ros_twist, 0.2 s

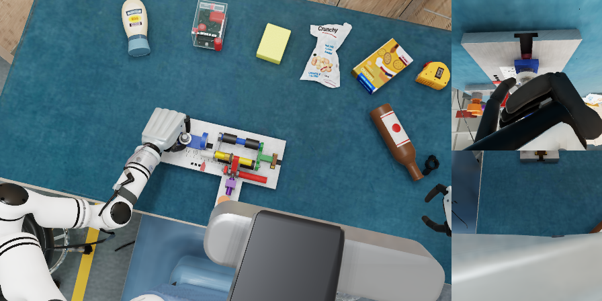R 335 -420 191, 4 57 -82, 100 -6 1, 29, tips -31 79 135, -35 123 134, -30 80 72, -46 83 67, -64 89 60. L 414 154 46, 0 -65 -76, 100 -4 4, 30, tips 34 77 134, 39 124 133, 32 81 71, 49 85 65, 65 90 57. Camera 194 1 1125, 19 4 -98, 20 -98 0

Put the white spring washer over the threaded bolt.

right_twist: {linear: {x: 0.000, y: 0.000, z: 0.000}, angular: {x: 0.00, y: 0.00, z: 0.00}}
right_gripper: {position: 0.030}
right_thumb: {thumb_x: 0.000, thumb_y: 0.000, thumb_z: 0.000}
right_index: {index_x: 0.000, index_y: 0.000, index_z: 0.000}
right_middle: {middle_x: 0.000, middle_y: 0.000, middle_z: 0.000}
right_ring: {ring_x: 0.000, ring_y: 0.000, ring_z: 0.000}
right_little: {little_x: 0.000, little_y: 0.000, little_z: 0.000}
left_twist: {linear: {x: -0.002, y: -0.004, z: -0.022}, angular: {x: 0.00, y: 0.00, z: 0.00}}
left_gripper: {position: 0.000}
left_thumb: {thumb_x: 0.000, thumb_y: 0.000, thumb_z: 0.000}
left_index: {index_x: 0.000, index_y: 0.000, index_z: 0.000}
left_middle: {middle_x: 0.000, middle_y: 0.000, middle_z: 0.000}
left_ring: {ring_x: 0.000, ring_y: 0.000, ring_z: 0.000}
left_little: {little_x: 0.000, little_y: 0.000, little_z: 0.000}
